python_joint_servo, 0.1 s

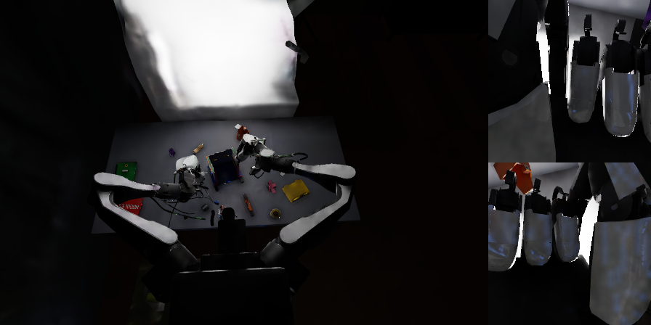R joints -18 -65 52 -72 -40 63, 443 -34 139, 3 89 -46, -95 17 26, 0, tips 40 85 66, 40 61 72, 24 76 9, 40 74 -4, 55 73 -17. L joints 39 -63 41 -84 -67 107, 398 135 61, 21 -68 -70, 95 30 0, 15, tips 33 -91 71, 32 -49 73, 19 -71 12, 33 -72 -1, 47 -71 -13. Camera -169 -33 1194, 48 -3 -88, -4 -100 1
right.servo_j([-0.320, -1.139, 0.914, -1.249, -0.702, 1.093])
right.gripper.move(0.000)
right.move_thumb(0.040, 0.085, 0.066)
right.move_index(0.040, 0.061, 0.072)
right.move_middle(0.024, 0.076, 0.009)
right.move_ring(0.040, 0.074, -0.004)
right.move_little(0.055, 0.073, -0.017)
left.servo_j([0.674, -1.104, 0.710, -1.468, -1.173, 1.871])
left.gripper.move(0.015)
left.move_thumb(0.033, -0.091, 0.071)
left.move_index(0.032, -0.049, 0.073)
left.move_middle(0.019, -0.071, 0.012)
left.move_ring(0.033, -0.072, -0.001)
left.move_little(0.047, -0.071, -0.013)

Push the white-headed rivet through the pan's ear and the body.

right.servo_j([-0.369, -1.149, 0.919, -1.228, -0.727, 1.059])
left.servo_j([0.692, -1.139, 0.735, -1.453, -1.181, 1.857])
left.gripper.move(0.000)
